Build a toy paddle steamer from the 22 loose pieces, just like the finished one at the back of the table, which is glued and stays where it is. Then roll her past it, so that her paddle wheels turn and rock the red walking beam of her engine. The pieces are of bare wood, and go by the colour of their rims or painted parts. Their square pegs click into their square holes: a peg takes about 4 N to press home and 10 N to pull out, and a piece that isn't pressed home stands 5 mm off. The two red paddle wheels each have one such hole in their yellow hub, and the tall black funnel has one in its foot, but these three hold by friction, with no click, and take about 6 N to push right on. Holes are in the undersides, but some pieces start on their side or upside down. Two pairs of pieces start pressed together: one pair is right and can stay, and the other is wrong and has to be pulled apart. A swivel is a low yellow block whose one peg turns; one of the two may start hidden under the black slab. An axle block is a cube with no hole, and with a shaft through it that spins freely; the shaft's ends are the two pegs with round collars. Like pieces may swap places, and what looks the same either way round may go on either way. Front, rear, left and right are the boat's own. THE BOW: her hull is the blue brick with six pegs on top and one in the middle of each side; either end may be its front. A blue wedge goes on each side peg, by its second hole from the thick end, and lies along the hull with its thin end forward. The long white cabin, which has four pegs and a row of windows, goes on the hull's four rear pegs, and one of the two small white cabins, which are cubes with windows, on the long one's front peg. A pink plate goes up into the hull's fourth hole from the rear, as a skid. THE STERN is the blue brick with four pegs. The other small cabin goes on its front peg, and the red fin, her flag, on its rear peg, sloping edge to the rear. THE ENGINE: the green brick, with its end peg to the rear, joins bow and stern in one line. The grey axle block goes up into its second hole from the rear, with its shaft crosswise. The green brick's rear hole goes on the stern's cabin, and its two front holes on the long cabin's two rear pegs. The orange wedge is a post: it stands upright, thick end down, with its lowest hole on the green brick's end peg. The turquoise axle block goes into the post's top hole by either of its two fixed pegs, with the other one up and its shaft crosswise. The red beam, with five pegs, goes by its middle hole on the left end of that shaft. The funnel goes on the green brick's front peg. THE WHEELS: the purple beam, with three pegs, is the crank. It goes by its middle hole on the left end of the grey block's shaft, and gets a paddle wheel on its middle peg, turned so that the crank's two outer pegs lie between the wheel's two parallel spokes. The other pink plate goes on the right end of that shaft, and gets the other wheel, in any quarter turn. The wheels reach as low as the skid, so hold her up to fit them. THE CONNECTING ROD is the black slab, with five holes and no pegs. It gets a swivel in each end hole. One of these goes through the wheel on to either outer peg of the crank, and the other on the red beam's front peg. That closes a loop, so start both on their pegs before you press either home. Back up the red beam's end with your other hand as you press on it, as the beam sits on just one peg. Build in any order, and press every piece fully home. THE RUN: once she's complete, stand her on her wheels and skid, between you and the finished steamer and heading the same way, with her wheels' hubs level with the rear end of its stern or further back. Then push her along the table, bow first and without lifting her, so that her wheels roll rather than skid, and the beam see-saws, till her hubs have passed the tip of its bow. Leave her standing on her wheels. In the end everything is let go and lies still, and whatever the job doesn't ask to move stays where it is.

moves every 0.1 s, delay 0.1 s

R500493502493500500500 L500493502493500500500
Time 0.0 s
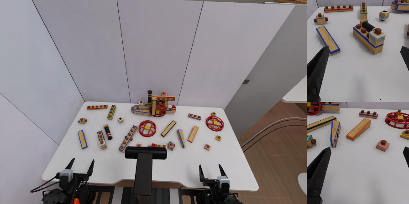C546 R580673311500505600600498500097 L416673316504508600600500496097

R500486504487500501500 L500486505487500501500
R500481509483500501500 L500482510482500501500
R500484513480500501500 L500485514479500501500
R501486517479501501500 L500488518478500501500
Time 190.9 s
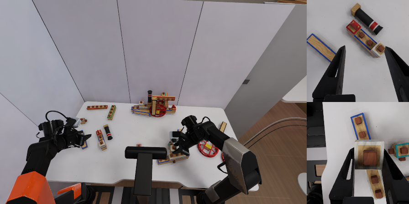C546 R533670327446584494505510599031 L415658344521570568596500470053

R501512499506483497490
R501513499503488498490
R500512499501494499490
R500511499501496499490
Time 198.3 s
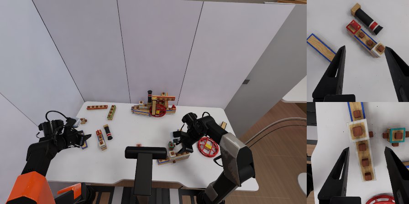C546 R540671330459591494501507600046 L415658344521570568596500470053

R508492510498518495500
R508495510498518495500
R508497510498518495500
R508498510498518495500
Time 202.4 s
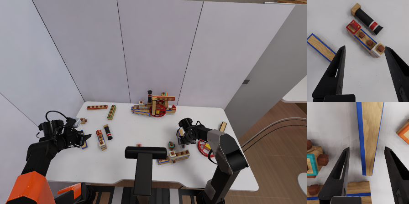C546 R557698353497597525600501509046 L415658344521570568596500470053

R500507501
R500506501
R500505501500500500460
R501502500500500500460
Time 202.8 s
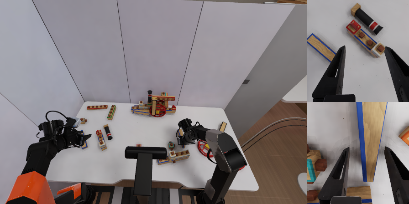C546 R556701353497597525600501509032 L415658344521570568596500470053

R501501500500500500468
R501500500500500500483
R501500500500500500483
R501500500500500500483
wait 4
R499489500
R498478500
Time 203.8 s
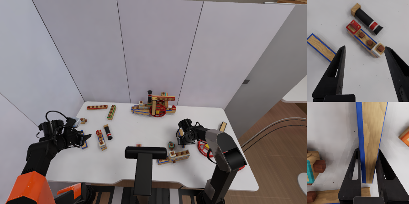C546 R557701353497597525600501509018 L415658344521570568596500470053

R486471500503498503490
R475468500507495506490
R475474497507495506490
R472478496507495507490
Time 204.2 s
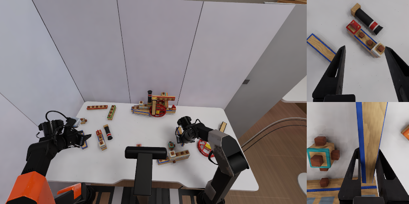C546 R551691352492595529599505512018 L415658344521570568596500470053

R467479495507494508490
R463478495508493509490
R462479496509493510490
R462480495509493511490
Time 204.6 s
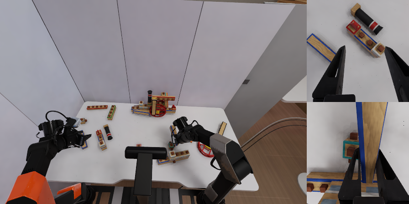C546 R540686351482592534597512519018 L415658344521570568596500470053

R463482494508492510490
R463483493507492510490
R461484493506492511490
R463485493506492510490
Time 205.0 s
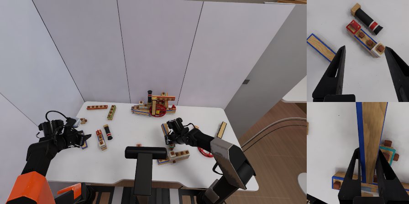C546 R525679349464584541592524531018 L415658344521570568596500470053

R463487493506492510490
R462487493506492511490
R464489493505492510490
R464491493504492510490
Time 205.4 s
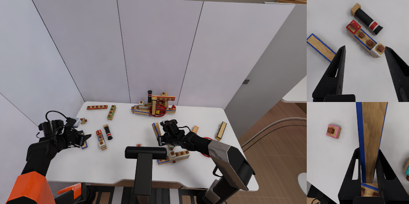C546 R513675347451576543585532541018 L415658344521570568596500470053

R462492493504492511490
R465494493503492510490
R464495492503491509490
R462496492503491510490
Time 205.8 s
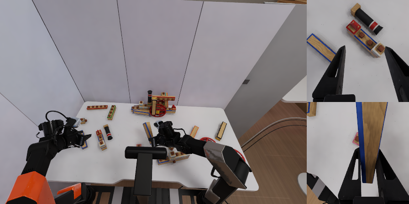C546 R499671345437566541576540552018 L415658344521570568596500470053

R465497492502492509490
R466500493502492509490 L515499499499498496506
R463500493502491510490 L531499499498497492506
R473502494501493507490 L530498498499502494500
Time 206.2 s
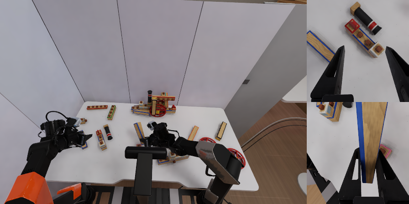C546 R486669343424554536563547561018 L418658344521571567597495475057

R480504495501495504490 L532496497500503494500
R481503495501495505490 L535497498499499491500
R479502494501494506490 L542496497500501489500
R487503496500497503490 L543497496500501489500
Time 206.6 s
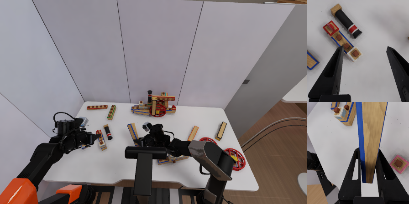C546 R478669341418547532555551567018 L430658343527570566596483479058

R494503497 L543497496499501488500
R497500498 L540497496499502488500
R498498498 L539498497499501488500
R498498498 L541499497498500486500
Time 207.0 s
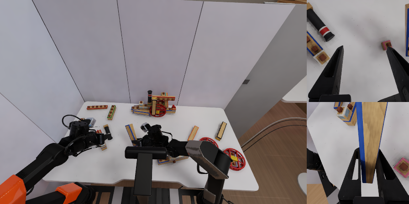C546 R477670341417547530553551567018 L446656342538564567592464483058

R498498499 L534501496498502489500
R498499499 L531501496497502490500
L528500498497500490500
L527500498497500491500
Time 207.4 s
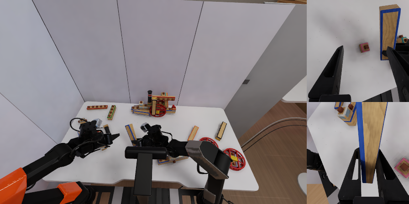C546 R476670340416546530553552567018 L458655341548559565584449485058

L519502498498501494500
L516503500498501495500
L514503501498500496500
L513504502498501497500
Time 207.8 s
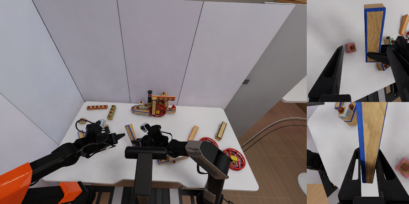C546 R476670340416546530553552567018 L463655341552557564581442486058

L511504501499501497500
L510503501
L509503501499500498500
L509502502499500497500
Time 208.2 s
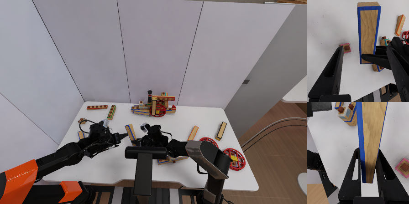C546 R476670340416546530553552567018 L467656342554556563578439487058

L509503501499500497500
L506502500
L504502499
hold
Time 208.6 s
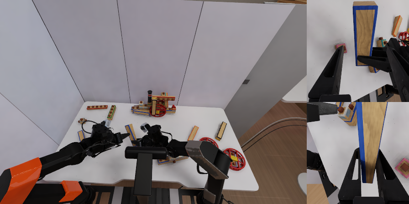C546 R476670340416546530553552567018 L469657342555555563577437488058

hold
hold
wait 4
L504505507499500499500
L508509513498499498500
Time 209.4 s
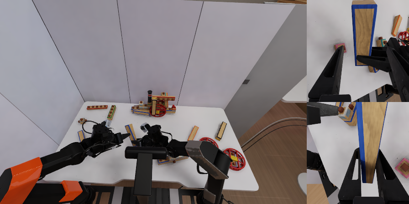C546 R476670340416546530553552567018 L470657342556554562576436487058

L508514515498499499500
L504512510
L503510508
L504507507
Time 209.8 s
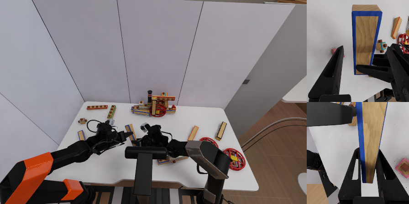C546 R476670340416546530553552567018 L473660346557554562575435489058

L504506507
L504507507
L504506507
L503505505
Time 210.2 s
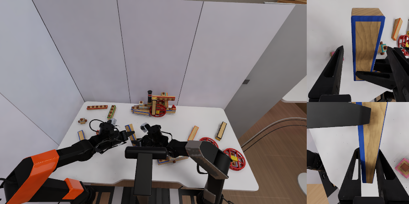C546 R476670340416546530553552567018 L475662349557554562575435489058

L502504505
L502504505
L501503504499500500460
L500502502499500500460
